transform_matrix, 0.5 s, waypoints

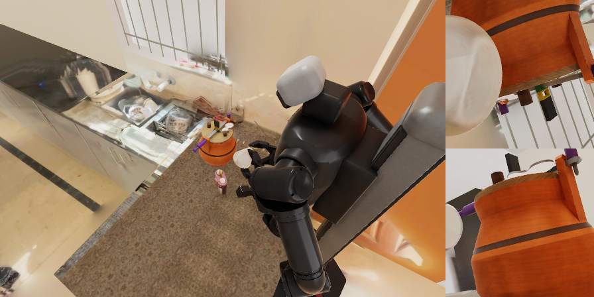R 291 -63 143, 82 56 11, -5 26 -96, 73. L 284 -35 150, 88 -47 6, -21 -27 94, 75. Camera -93 565 987, 43 -50 -75, -76 -65 0
right matrix: 0.569 -0.049 0.821 0.291 -0.786 0.262 0.560 -0.063 -0.243 -0.964 0.111 0.143; gripper: 0.073
left matrix: 0.428 -0.207 0.880 0.284 0.839 -0.271 -0.472 -0.035 0.336 0.940 0.057 0.150; gripper: 0.075

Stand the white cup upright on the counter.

right matrix: 0.568 -0.049 0.821 0.294 -0.786 0.263 0.559 -0.074 -0.243 -0.964 0.111 0.141; gripper: 0.074
left matrix: 0.481 -0.300 0.823 0.267 0.745 -0.355 -0.565 0.020 0.462 0.885 0.052 0.157; gripper: 0.034
